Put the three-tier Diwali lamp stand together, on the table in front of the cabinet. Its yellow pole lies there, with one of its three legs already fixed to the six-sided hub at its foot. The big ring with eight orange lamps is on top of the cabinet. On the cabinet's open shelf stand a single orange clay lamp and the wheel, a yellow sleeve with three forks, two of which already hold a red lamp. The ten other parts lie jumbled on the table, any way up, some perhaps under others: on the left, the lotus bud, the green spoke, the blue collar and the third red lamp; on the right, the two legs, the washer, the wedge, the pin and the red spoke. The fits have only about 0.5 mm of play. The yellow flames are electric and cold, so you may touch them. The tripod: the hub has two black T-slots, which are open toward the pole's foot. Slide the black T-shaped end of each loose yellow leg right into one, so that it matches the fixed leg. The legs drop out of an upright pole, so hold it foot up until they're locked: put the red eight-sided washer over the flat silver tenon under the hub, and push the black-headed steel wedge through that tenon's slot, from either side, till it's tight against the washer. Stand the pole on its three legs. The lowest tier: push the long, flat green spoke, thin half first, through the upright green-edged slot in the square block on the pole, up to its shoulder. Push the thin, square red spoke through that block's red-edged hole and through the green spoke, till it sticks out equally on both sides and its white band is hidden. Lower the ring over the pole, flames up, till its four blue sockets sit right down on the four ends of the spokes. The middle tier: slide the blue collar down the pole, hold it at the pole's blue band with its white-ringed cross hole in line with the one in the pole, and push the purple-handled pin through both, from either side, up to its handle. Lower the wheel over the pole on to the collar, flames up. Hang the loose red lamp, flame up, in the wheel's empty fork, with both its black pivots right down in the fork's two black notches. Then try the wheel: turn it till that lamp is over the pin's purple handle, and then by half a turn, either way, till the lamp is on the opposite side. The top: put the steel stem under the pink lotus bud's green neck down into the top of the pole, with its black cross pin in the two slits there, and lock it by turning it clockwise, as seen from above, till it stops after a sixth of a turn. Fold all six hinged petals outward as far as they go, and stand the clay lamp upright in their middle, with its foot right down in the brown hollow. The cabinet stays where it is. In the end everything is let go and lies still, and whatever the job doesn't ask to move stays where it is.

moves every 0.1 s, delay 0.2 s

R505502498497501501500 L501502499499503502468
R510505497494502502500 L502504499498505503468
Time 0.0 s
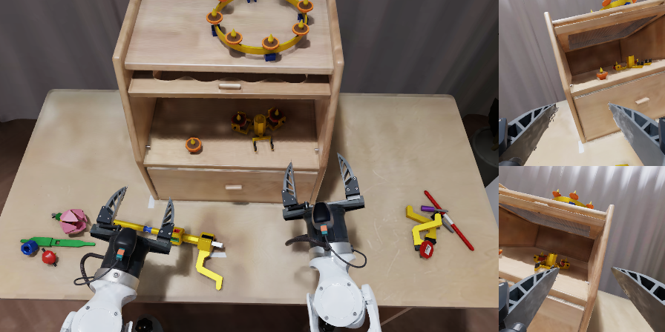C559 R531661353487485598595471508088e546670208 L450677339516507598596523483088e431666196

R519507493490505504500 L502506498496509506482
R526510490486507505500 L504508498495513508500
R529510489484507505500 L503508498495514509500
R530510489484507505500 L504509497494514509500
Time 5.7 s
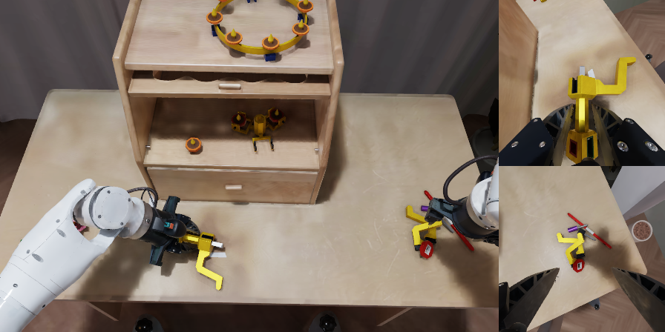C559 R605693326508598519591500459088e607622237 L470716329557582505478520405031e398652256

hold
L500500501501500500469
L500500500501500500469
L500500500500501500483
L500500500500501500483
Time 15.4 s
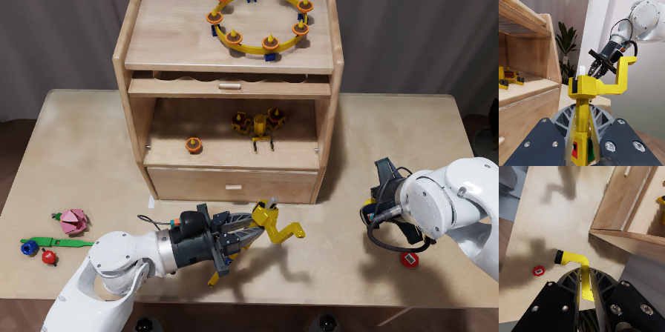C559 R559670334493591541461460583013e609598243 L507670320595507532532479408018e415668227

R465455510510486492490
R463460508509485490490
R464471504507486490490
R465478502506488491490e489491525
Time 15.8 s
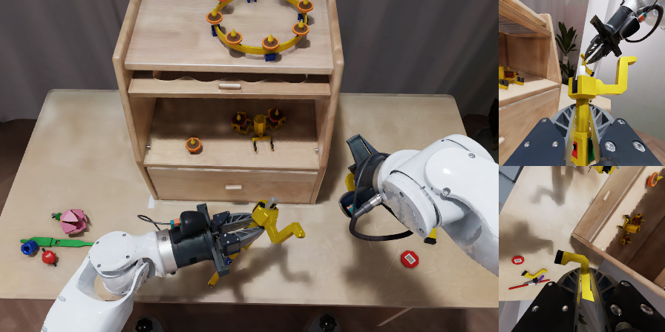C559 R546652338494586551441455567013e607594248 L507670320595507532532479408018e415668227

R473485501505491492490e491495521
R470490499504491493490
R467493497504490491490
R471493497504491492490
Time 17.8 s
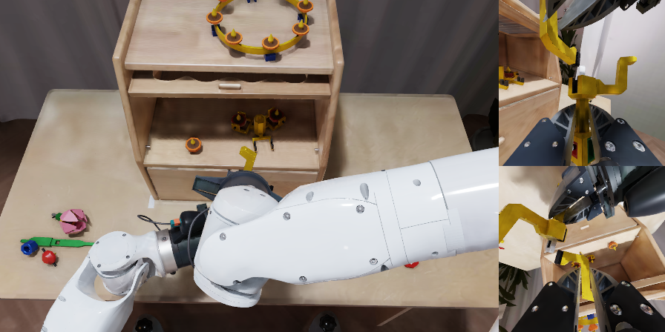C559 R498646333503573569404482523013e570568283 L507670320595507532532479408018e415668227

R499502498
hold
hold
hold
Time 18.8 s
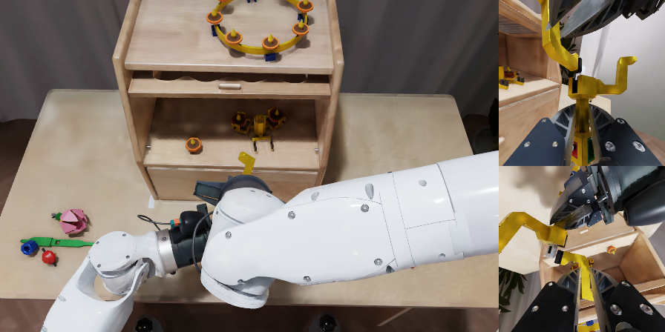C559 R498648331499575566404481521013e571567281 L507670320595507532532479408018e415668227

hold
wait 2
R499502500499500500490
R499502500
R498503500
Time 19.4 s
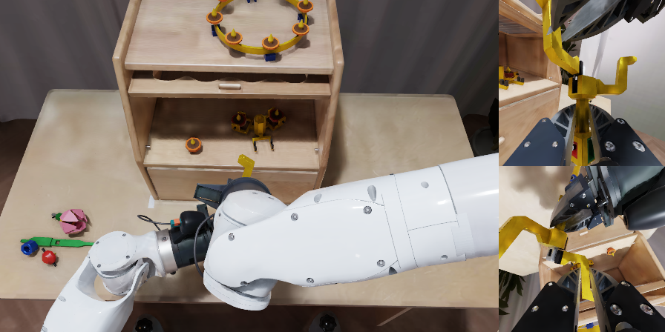C559 R498649330499575566404481520013e571567281 L507670320595507532532479408018e415668227

R498503500499500500490
R498505499
R497506498
R497506498
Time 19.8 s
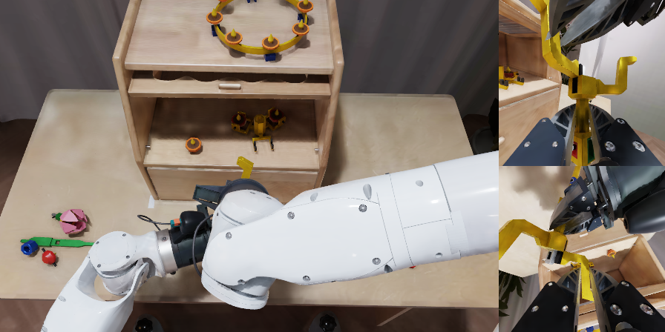C559 R497650330499576565404481520013e571568282 L507670320595507532532479408018e415668227

R497506498
R498504499
R498504498
R497505498
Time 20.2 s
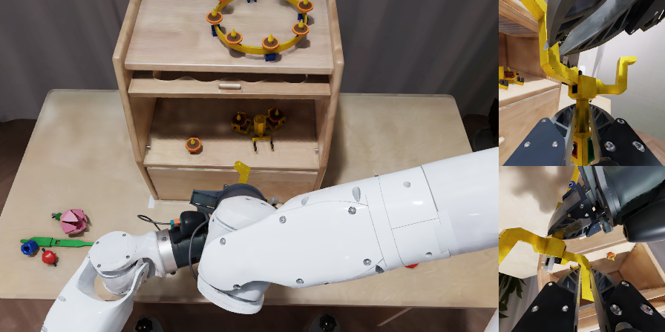C559 R496653329499576565404481520013e569569284 L507670320595507532532479408018e415668227

R498504499
R498504499
R498504499
R499503499
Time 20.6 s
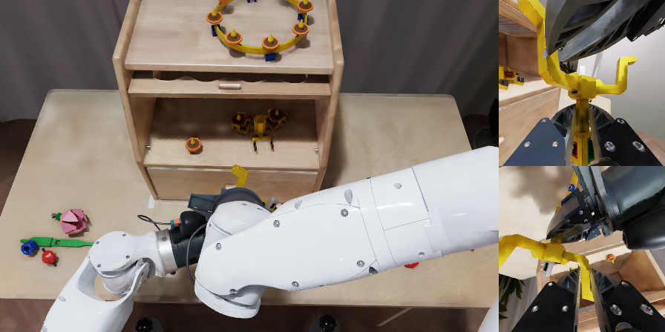C559 R495654329499576565404481520013e567569285 L507670320595507532532479408018e415668227

hold
hold
hold
R499501499499500500514
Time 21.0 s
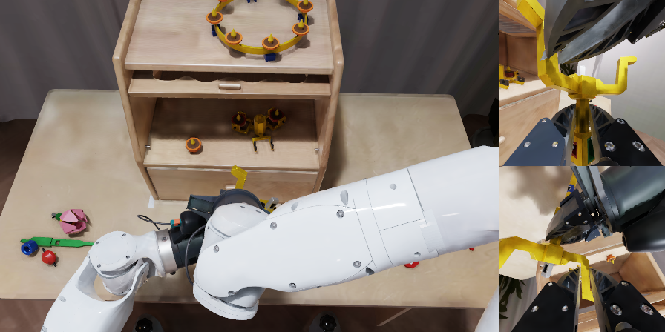C559 R495655328499576565404481520013e567569285 L507671321595507532532479408018e415668227

R499501499500500500508
R500500500500500500505
hold
hold
hold
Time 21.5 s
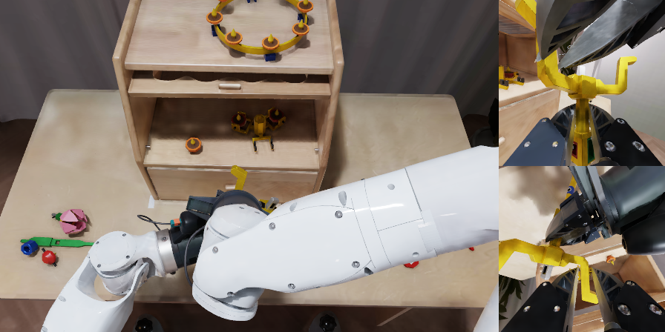C559 R494655328499576565404481520021e566569285 L507670320595507532532479408018e415668227

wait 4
R500496497
R500493494
R500486488
R500480484
R509479491499498502518
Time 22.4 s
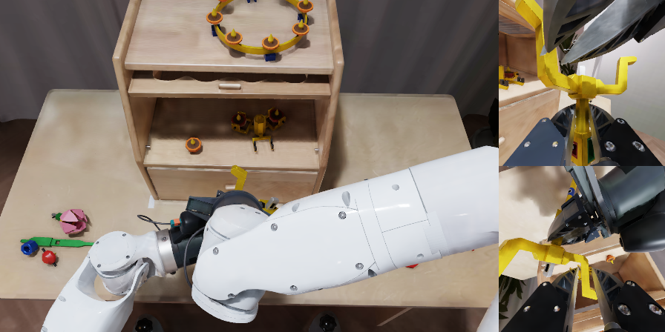C559 R495653326499577564404481521021e568568284 L507670320595507532532479408018e415668227

R518480499497496503518
R526485507495497504509e546507469 L500500501501499499490
R529489513495496505500e546513467 L501499501502498498490
R532491516495497505500 L501499501502498497490
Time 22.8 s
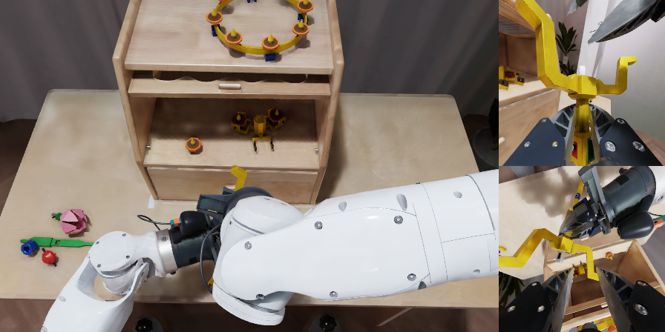C559 R500645324495579561404480518038e578568277 L508670320595506532532480408018e415668227

R520495510497499503500
R520495510497499503500 L500498502503498497490
R526495512495496504500 L501495503505497495490
R533493517494498505500 L502496503506496494490
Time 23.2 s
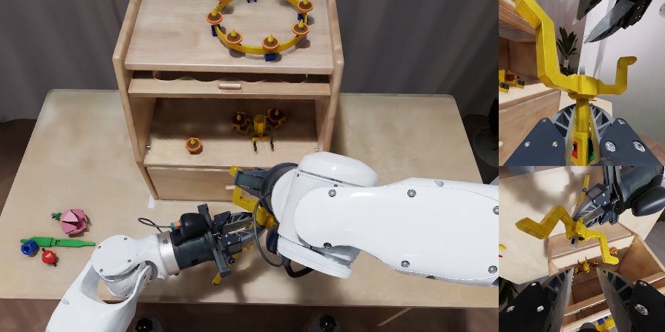C559 R510642329487582555404475514038e593573265 L508669321594501534533481408018e416669226

R521496511497499503500 L501498503504497496490
R521497511497499503500 L501499503503497496490
R527498511495497504500 L502496504506496494490
R535496516494498505500e512519485 L502496503506495493490
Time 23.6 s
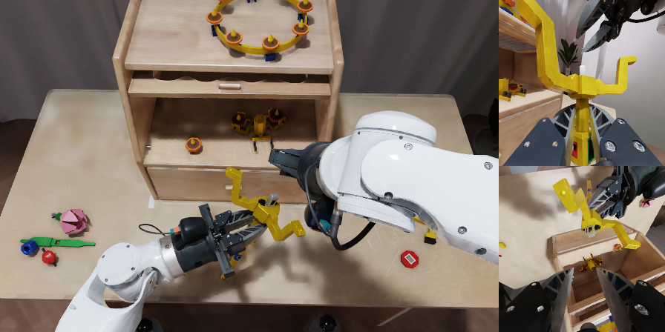C559 R520640333480585549405471511038e601580257 L509667322593492537536485408018e419670224

R522498510496499503500 L501499502503497496490
R522500510497500503500 L502498502504497496490
R528502509495497504500 L502495503507496494490
R535502513494498505500 L503496502506496493490
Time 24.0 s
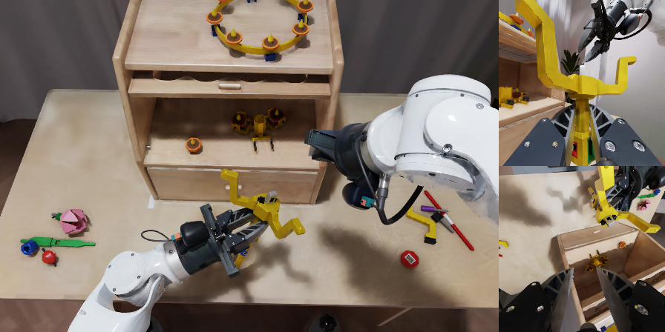C559 R530639338474587542406467510038e604585252 L510665323589481541539489409018e423671223

R522502509496500503500 L502499501503498496490
R522505507496500502500 L503498501504498496490
R528509506494497503500 L502495503506496494490
R536511509494499504500 L503495503507496493490
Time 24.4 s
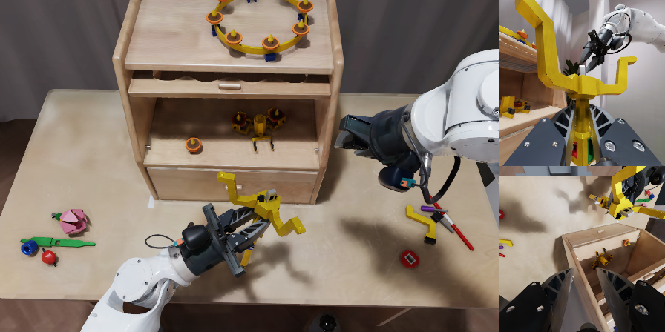C559 R541640342468588535407463509038e606587250 L510663324586471543543493410018e427672222

R523507506496500502500 L502497502504497496490
R522510504496500501500 L503498502503497496490
R526515503495499501500 L502495502506496494490
R533520505496502501500 L503496502506497494490
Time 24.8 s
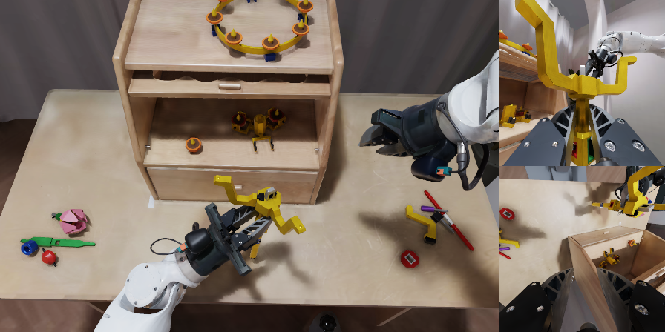C559 R552642344463589528409460508038e606588250 L511661325581461544547496412018e431672223

R520512503497500501500 L502497502503498497490
R508505500497498501500e483446504
R517509499497498499500e474436510 L501499501502499498490
R537520497495500497500e473450512 L501498501503499497490
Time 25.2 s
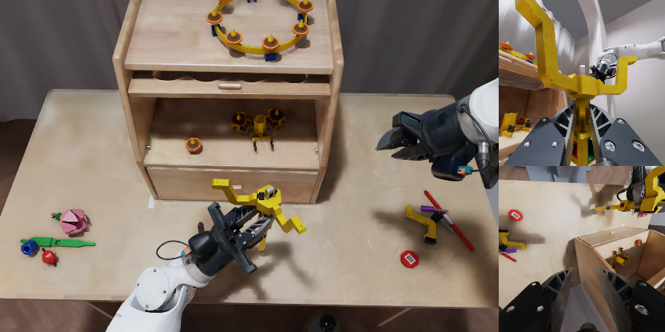C559 R558647346459588523410456508038e603583252 L512660325576453545550498413018e435673224

R545526497494502497500e477470516 L501498501502499498490
R529518497496502498500
R522519496497501497500
R522523496497501498500e498504509
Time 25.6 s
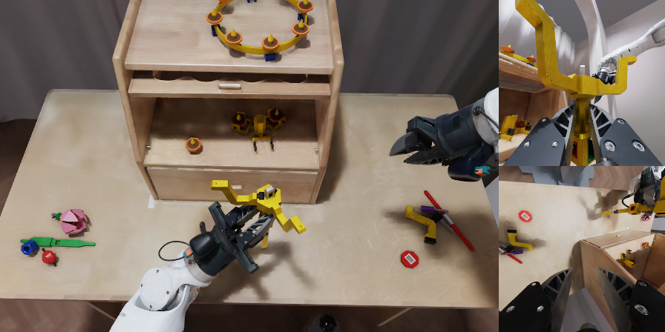C559 R568654345460590519410458510038e596569257 L512659326575450544550499414018e436673225

R525528495496501498500e497506511
R518519496498500498500
R516519496498501498500
R519524495498501497500e494500510
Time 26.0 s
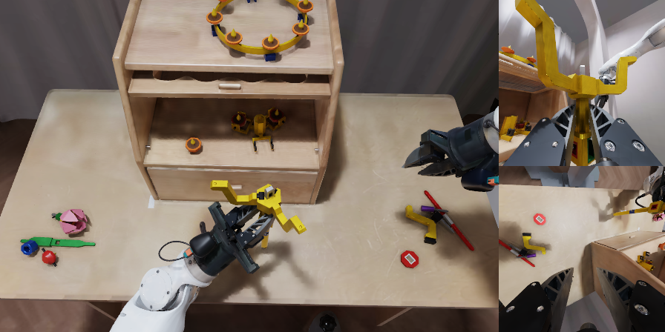C559 R577662344463592516409461512038e595570260 L512659326574450544551499414018e436673225

R522530494498501496500e492500513
R517520494498501496500
R516521493498502496500
R519525494499502494500
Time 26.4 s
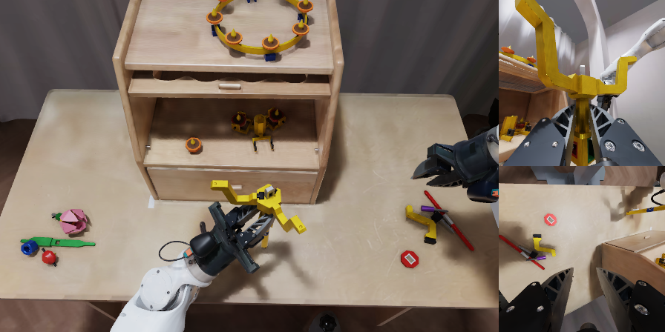C559 R584671343467593514408465514038e593571263 L512659326574450544551499414018e436673225

R522531490498502493500e493502511
R513520493499501496500e491498511
R514521491499500494500
R518527491500501493500
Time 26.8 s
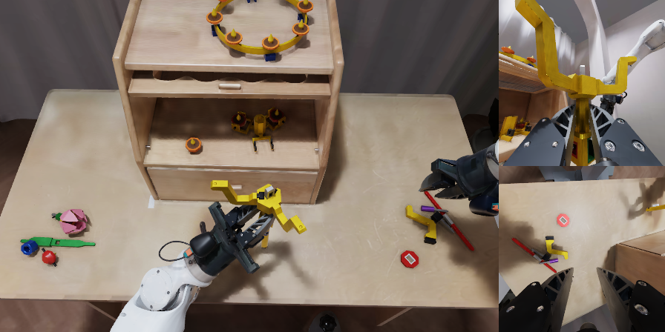C559 R591680341474595515406471517038e593573266 L512659326574450544551499414018e436673225

R519532488499502492500
R512521491499502495500
R510518492499501495500
R514520494500501493500e496504507
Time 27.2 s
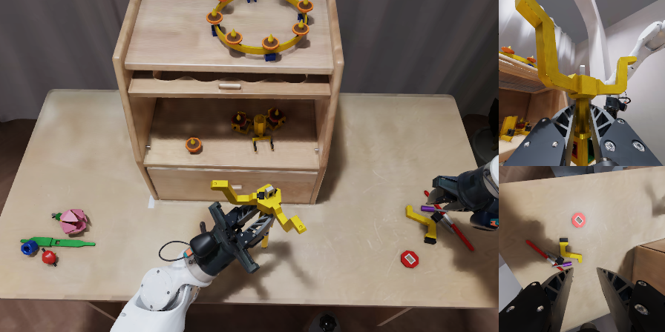C559 R598690338483597516404480519038e592574268 L512659326574450544551499414018e436673225

R512521491499501494500e497504507
R511517492499501494500
R508513494499501496500
R505509495499500497500
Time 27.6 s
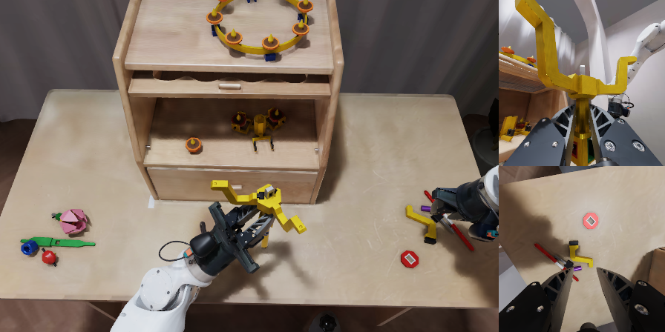C559 R603697336492598516403488521038e591576269 L512659326574450544551499414018e436673225

R505507497
R504507498500500497500
R505507498500500497500
R503507497500500498500
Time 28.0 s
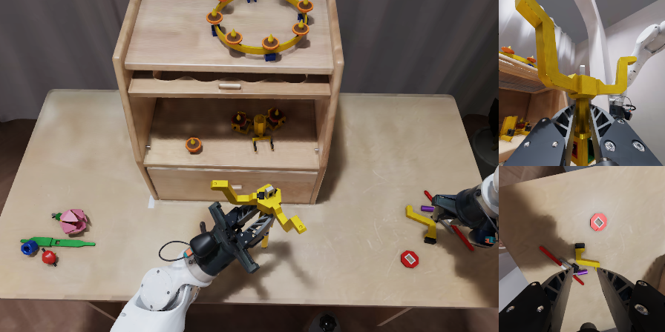C559 R605700335496599516403492522038e591577270 L512659326574450544551499414018e436673225

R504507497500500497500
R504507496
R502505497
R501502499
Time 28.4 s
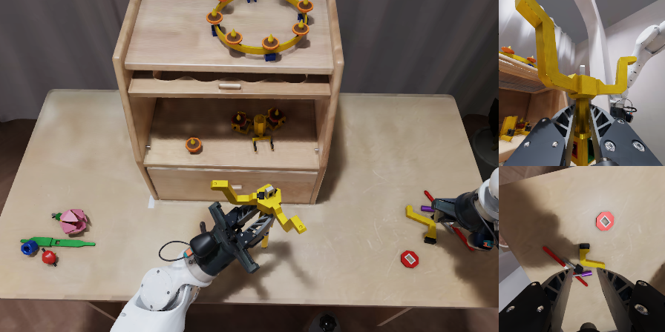C559 R607703334499599517403495522038e591578271 L512659326574450544551499414018e436673225

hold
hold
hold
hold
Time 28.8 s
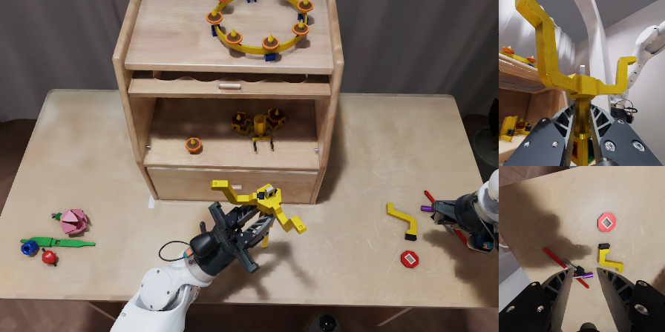C559 R607703334500599516403496522038e591579271 L512659326574450544551499414018e436673225

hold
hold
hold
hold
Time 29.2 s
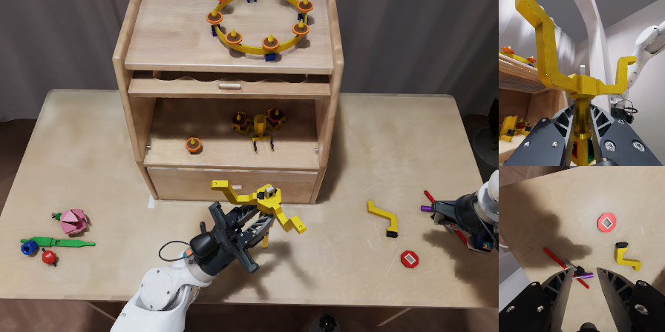C559 R607703334500599516402496522038e591579271 L512659326574450544551499414018e436673225

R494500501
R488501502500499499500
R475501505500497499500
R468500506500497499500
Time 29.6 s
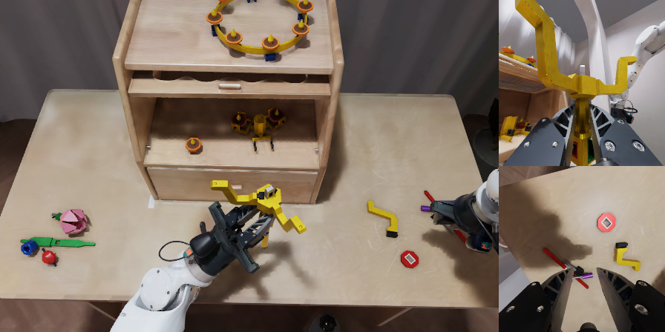C559 R606704334500599516402497522038e591578272 L512659326574450544551499414018e436673225

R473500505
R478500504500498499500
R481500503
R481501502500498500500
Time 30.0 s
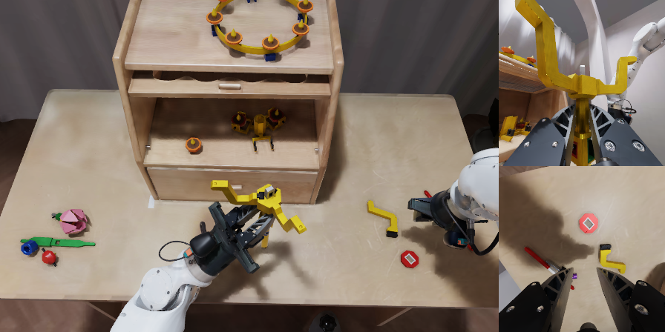C559 R596704336502599516402499518038e588576274 L512659326574450544551499414018e436673225

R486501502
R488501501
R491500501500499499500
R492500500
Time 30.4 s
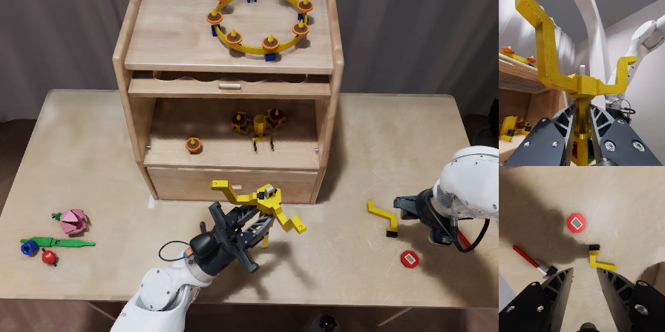C559 R590704337502599517401499517038e585576276 L512659326574450544551499414018e436673225

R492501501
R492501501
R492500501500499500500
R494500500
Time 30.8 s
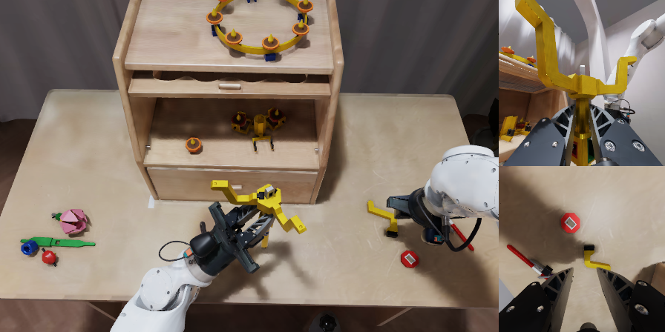C559 R587704338503599517401500516038e584575277 L512659326574450544551499414018e436673225

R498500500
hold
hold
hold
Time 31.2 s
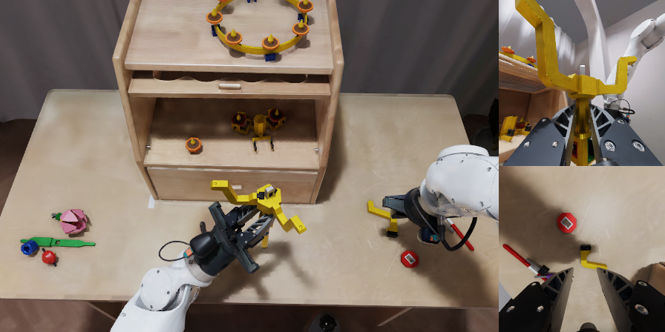C559 R585704338503599517401500515038e584575277 L512659326574450544551499414018e436673225

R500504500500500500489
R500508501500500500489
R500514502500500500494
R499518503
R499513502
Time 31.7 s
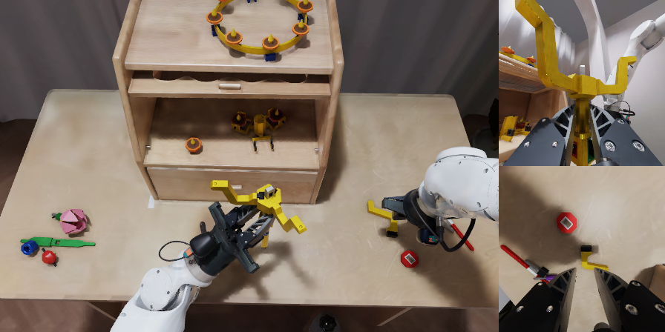C559 R585706338503598517401500515028e583577278 L512659326574450544551499414018e436673225

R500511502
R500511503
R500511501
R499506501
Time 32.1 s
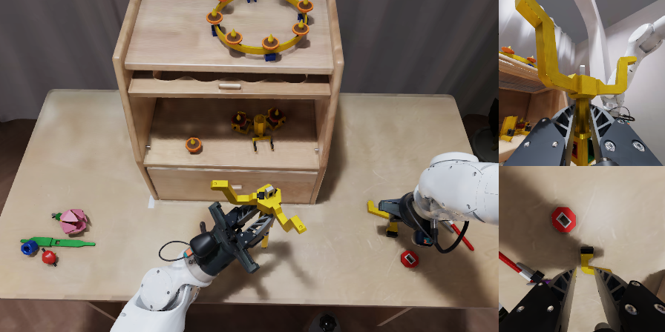C559 R585712339503598517401500515028e583581280 L512659326574450544551499414018e436673225

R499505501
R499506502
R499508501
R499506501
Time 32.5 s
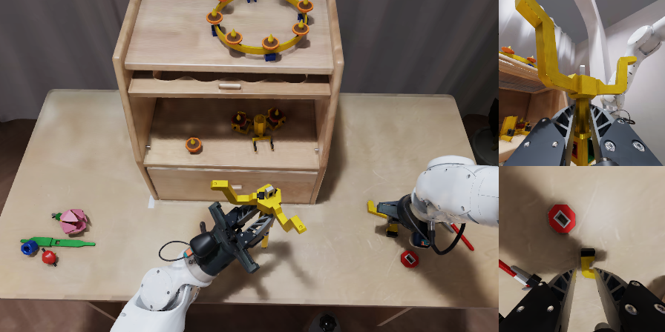C559 R586715340503598517401500515028e582583282 L512659326574450544551499414018e436673225

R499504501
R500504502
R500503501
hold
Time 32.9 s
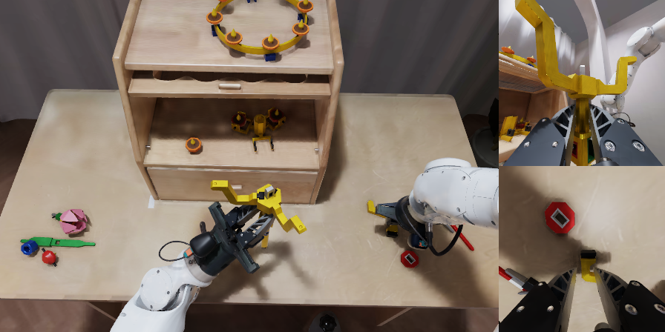C559 R586717340503599517401500515028e582585283 L512659326574450544551499414018e436673225

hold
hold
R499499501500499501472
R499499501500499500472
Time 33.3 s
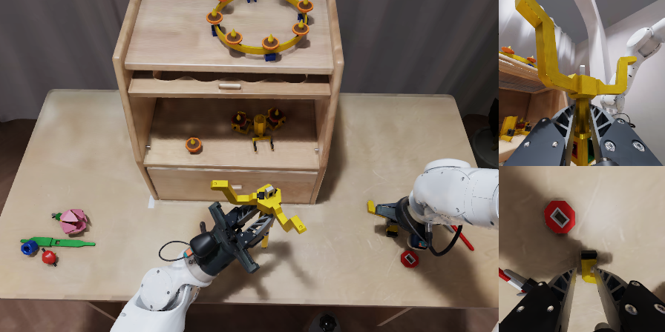C559 R586718340503599517401500515028e582586283 L512659326574450544551499414018e436673225

R500500500500500500486
R500500499500500500487
R500500499500500500487
hold
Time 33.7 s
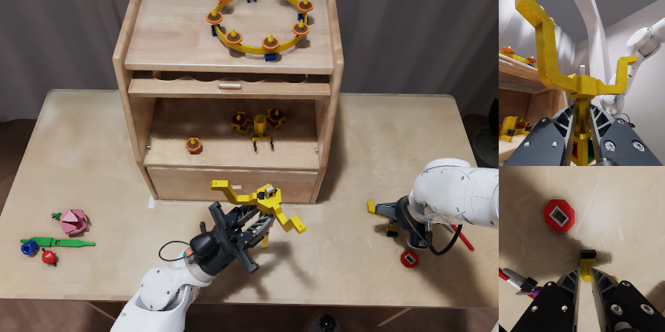C559 R585717340502598517401500514014e582586283 L512659326574450544551499414018e436673225

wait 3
R500495500
R500491500
R498482500500500502490
R496475499501501503490
R488468499504502508490
R480466496505502513490
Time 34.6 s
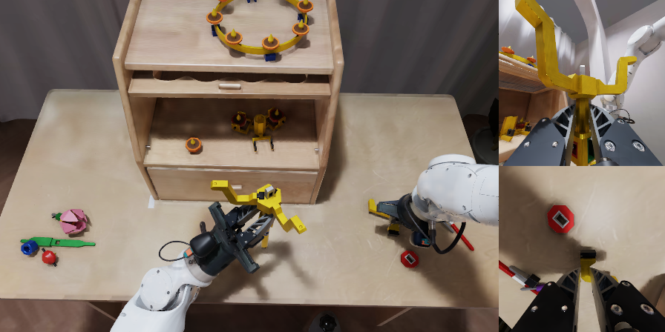C559 R585712340501599517401498515014e583582280 L512659326574450544551499414018e436673225

R475465495505503516490
R472464496506504517490
R471463497507504518490e523492463
R470463498507503518490e522497464
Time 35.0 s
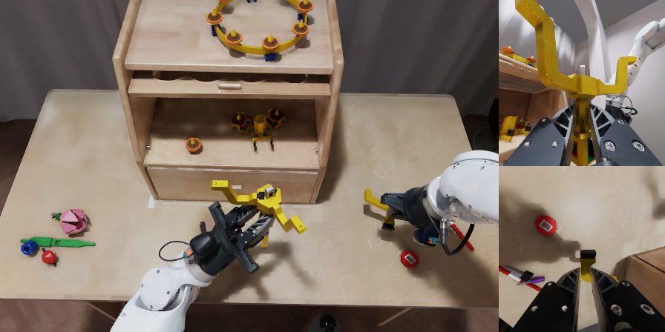C559 R576699338483596524404479518014e590575270 L512659326574450544551499414018e436673225

R469463500506503517490
R469464501506503517490
R468464502507503518490
R468465502507504518490
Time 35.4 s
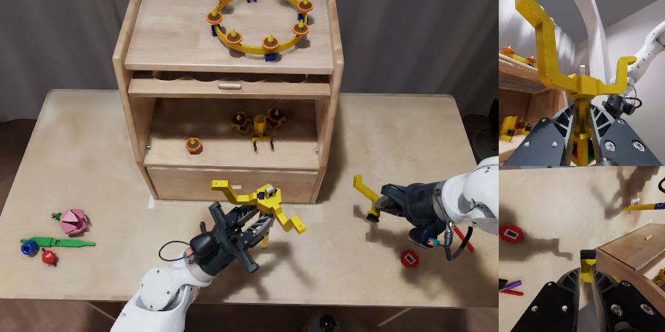C559 R564684337461586533414453519014e598573256 L512659326574450544551499414018e436673225

R467466502506504518490
R467467503506503517490
R468468504507503517490
R467469503507503518490
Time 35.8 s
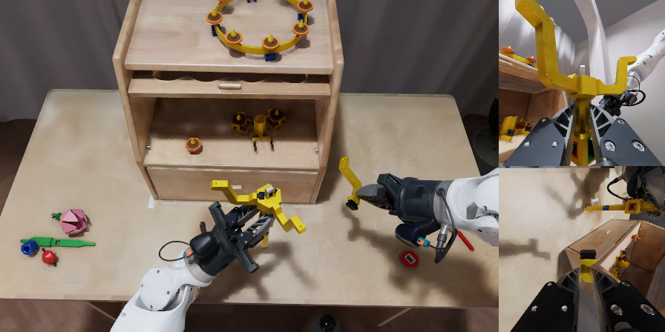C559 R550670338442570543430431519014e603575247 L512659326574450544551499414018e436673225

R468471501506503518490
R468472501506503517490
R469474500506503517490
R469474499506503518490
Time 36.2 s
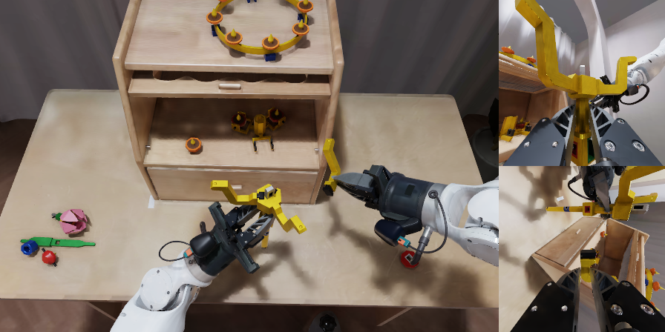C559 R537658339430549552451414514014e606581242 L512659326574450544551499414018e436673225

R470476497506503518490
R470477495506503518490
R471479494506503518490
R472481493506503517490
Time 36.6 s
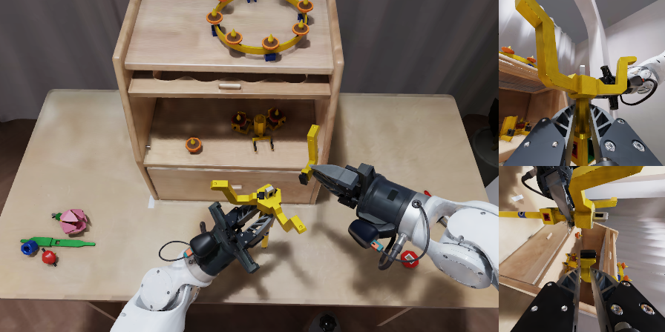C559 R525647338423524559476403508014e609590240 L512659326574450544551499414018e436673225

R480492493503501512490
R486502494500500506490
R492504497501501504490
R492501497501500503490
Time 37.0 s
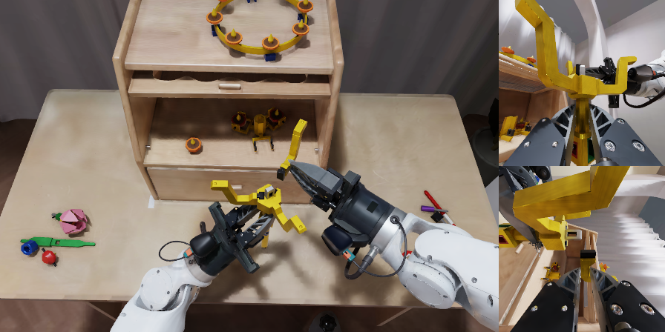C559 R516641336422504563496400501014e608593244 L512659326574450544551499414018e436673225

R495505498
R497505498
R499505499
hold
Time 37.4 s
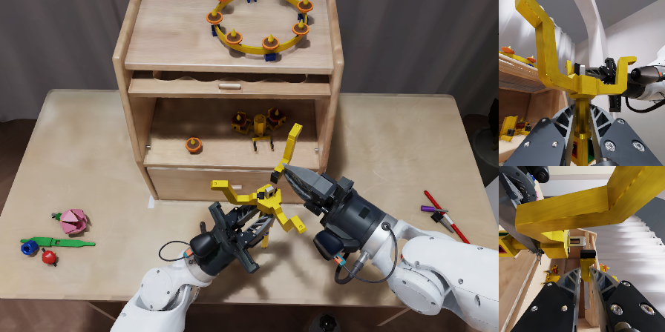C559 R514642335423501563500400501014e607593248 L512659326574450544551499414018e436673225

hold
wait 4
R500502498500500501490
R499504496
R499504497
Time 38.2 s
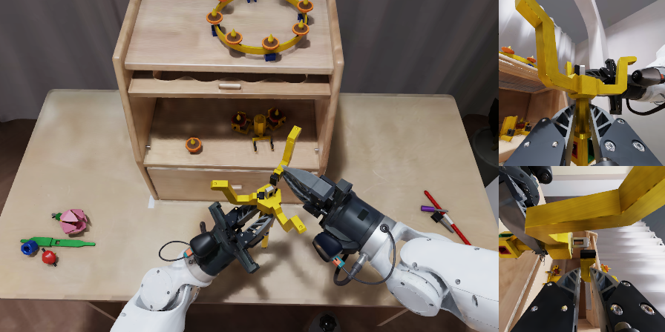C559 R513643335423500563500400501014e607593250 L512659326574450544551499414018e436673225

R499504499
R499504499
R500504500
hold
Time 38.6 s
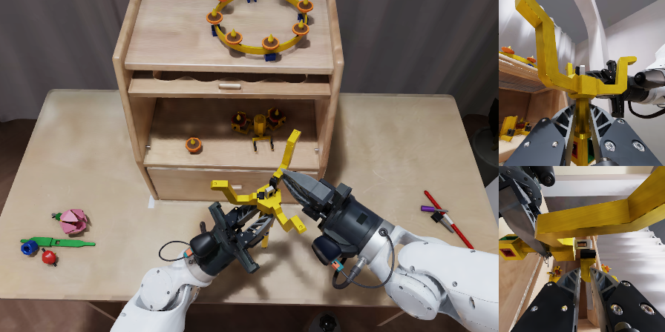C559 R513645334423500563500400501014e606593250 L512659326574450544551499414018e436673225

hold
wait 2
R500501500
R500502499
R501504499
